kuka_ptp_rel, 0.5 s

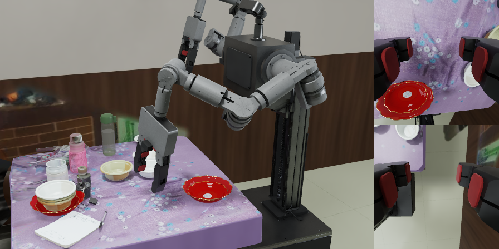R joints 125 62 74 101 -32 92 -9, 171 -510 364, 26 -2 -96, -1 -100 2, 106. L joints -154 -84 131 -64 -53 98 -57, 583 240 119, 10 -28 -95, 25 -92 30, 106. Camera 945 1678 881, -32 -88 -34, -94 34 0

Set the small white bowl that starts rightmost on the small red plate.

R: PTP_REL {A1 -13.30, A2 -1.20, A3 3.93, A4 -1.51, A5 -0.26, A6 -8.15, A7 6.27}
